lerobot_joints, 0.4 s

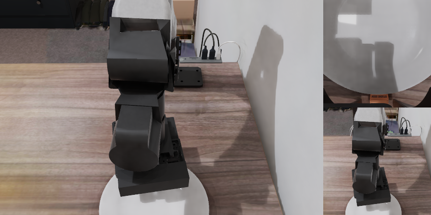R joints -5 95 55 -52 0 -14, 216 -28 18, -4 1 -100, 15 -99 -1, 55. Camera 552 1 466, -70 0 -72, 0 100 0
{"j1.pos": -4.9, "j2.pos": 95.4, "j3.pos": 55.0, "j4.pos": -51.8, "j5.pos": -0.3, "j6.pos": -13.6, "grip.pos": 74}

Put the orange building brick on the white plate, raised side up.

{"j1.pos": -4.9, "j2.pos": 95.5, "j3.pos": 54.9, "j4.pos": -50.4, "j5.pos": -0.5, "j6.pos": -13.5, "grip.pos": 75}
